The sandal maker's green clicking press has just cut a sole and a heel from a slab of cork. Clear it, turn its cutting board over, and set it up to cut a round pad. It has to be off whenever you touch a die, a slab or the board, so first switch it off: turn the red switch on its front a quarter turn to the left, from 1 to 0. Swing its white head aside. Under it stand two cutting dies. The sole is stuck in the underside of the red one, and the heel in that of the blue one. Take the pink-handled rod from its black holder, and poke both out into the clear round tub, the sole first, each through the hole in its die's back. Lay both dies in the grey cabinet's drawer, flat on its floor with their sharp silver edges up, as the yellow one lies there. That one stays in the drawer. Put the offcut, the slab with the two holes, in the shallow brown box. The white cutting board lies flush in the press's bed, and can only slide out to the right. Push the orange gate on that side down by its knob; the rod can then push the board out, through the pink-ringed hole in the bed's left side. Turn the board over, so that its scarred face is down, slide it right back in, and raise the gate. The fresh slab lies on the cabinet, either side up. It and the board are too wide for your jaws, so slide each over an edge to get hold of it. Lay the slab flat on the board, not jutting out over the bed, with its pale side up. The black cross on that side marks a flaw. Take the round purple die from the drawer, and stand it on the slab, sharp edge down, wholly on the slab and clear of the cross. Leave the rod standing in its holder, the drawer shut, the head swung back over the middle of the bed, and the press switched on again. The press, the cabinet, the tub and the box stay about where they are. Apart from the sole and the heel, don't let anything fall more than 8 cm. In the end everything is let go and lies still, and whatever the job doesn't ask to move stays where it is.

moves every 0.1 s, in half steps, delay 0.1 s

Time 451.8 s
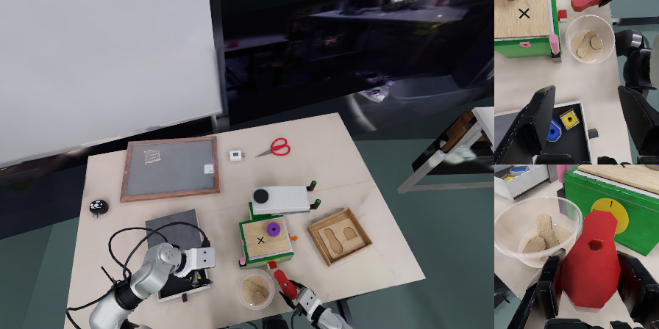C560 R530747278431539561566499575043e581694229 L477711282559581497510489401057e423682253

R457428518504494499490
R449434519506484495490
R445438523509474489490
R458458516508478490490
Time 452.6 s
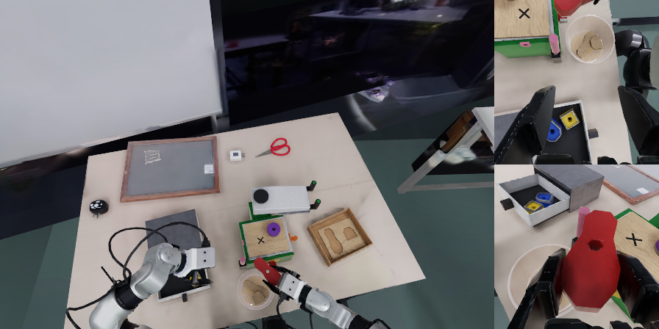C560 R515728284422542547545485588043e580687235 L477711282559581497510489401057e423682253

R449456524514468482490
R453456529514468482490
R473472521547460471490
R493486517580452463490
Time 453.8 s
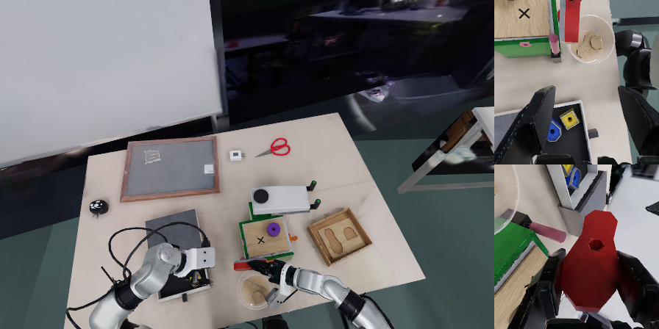C560 R504721288418547531448415493043e577693246 L477711282559581497510489401057e423682253

R502492509615438458490
R501488510615438458490e498514504
R497488508615436458490e499518501
R499486511618438458490
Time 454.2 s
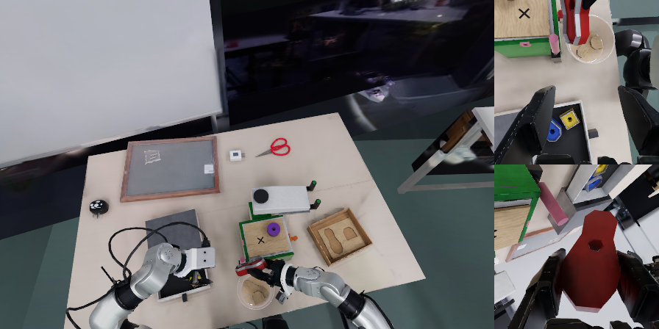C560 R504721287417547530448456427043e577694247 L477711282559581497510489401057e423682253

R484482509582448474490 L506510500
R463480501543452491490 L513520499
R455482498516460499490 L519526497499500499500
R467494503506472497490 L517522495
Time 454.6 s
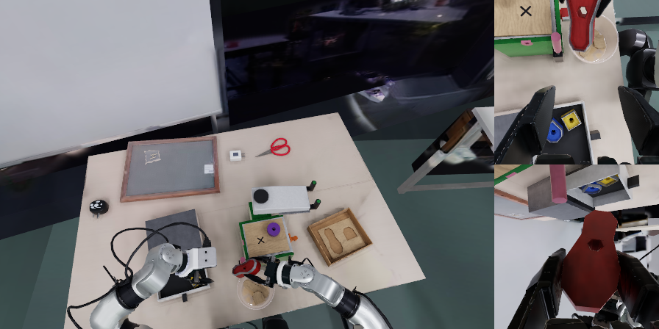C560 R500719286414546520476497403043e575697250 L478714283559581498511490401057e424683253

R473494503504478499490 L516518497
R484492506503486500490e489486521 L510510496
R487492506504490502490e492480515 L506504497
R486488505503490503490
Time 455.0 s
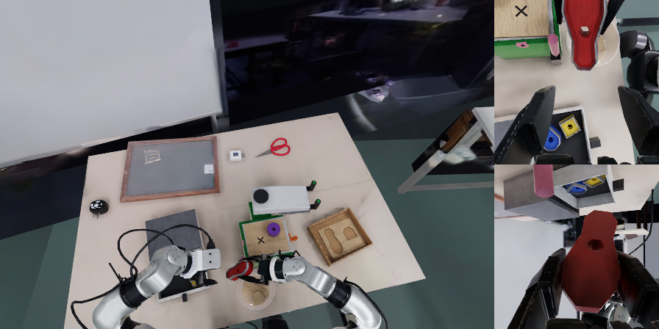C560 R495720285413548509489498401043e572698256 L480717282559581498511490401057e424684254

R479488500501486504490
R480486502504486504490
R481486506506488503490
R481486506506488503490e486480518
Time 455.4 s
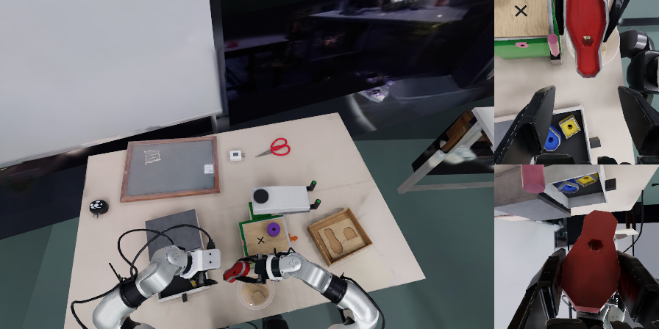C560 R493720284412548501497497400043e570696258 L480717282559581498511490401057e424684254

R487486506506492503490e492478512
R494488508
R496488504
R495484507
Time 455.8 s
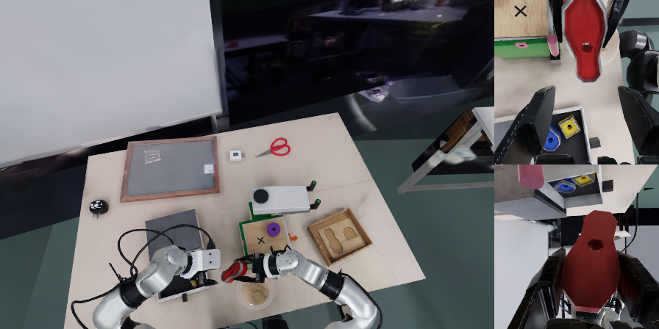C560 R491721284413549498502498400043e569694260 L480717282559581498511489401057e424684254

R495482507504502504490
R495482507504502504490
R495484507
R497488506
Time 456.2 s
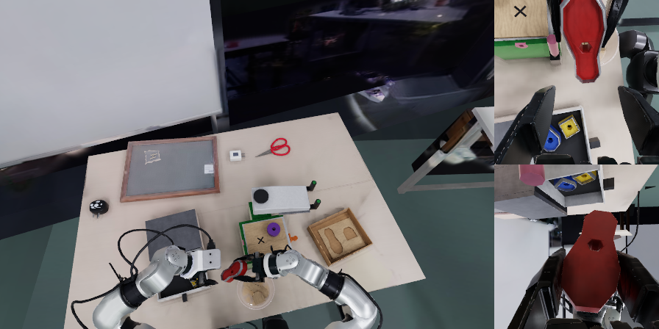C560 R491720285412548498501498400043e569694260 L480717282559581498511489401057e424684254

R498494504
hold
hold
hold
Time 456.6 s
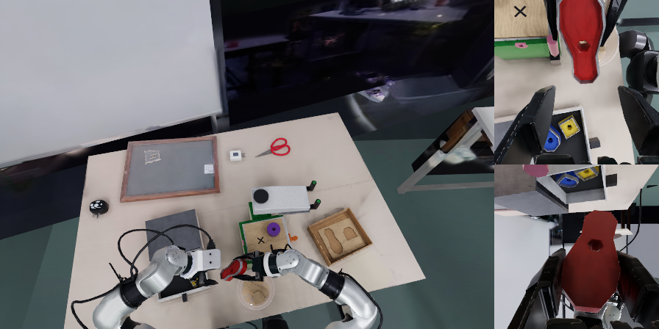C560 R491719285412547499501499400043e569694260 L480717282559581498511489401057e424685255

hold
L511514501497498500500
L518526500
L518530500
L516526499497500500500
L513522499
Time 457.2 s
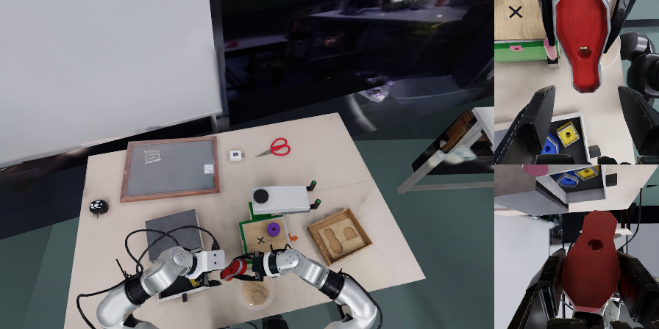C560 R491718285412547499501499400043e569694260 L483720282560580497511488401057e425686257

L510520499
L507514499
L507512499
L507514499
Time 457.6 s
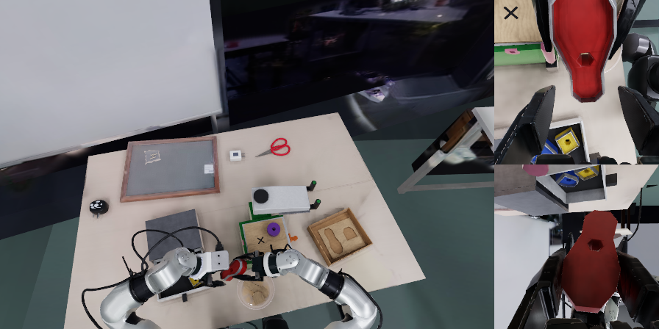C560 R491718285412547499501499400043e569694260 L485723282560580497510488401057e426688258

L507516496
L507518496
L503514497
L501508499
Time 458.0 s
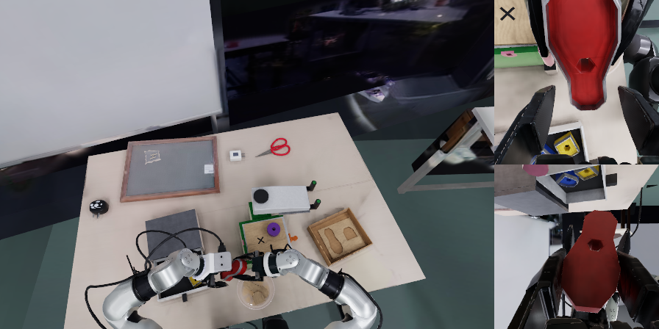C560 R491718285412547499501499400043e569694260 L487725282560580496510488401057e426689259

L497504500
hold
hold
L497502500500498500461
